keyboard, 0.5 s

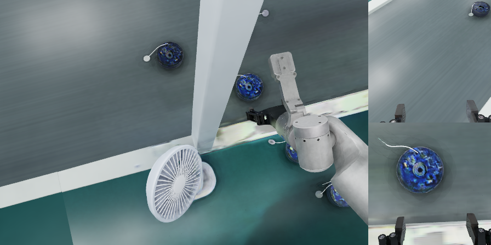R 190 997 256, -12 87 47, 97 0 26, 70. L -392 844 133, 37 58 72, 88 1 -47, 71. Camera 1054, 0 98 22, 100 0 0

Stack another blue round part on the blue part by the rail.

R> a18 f12 w26
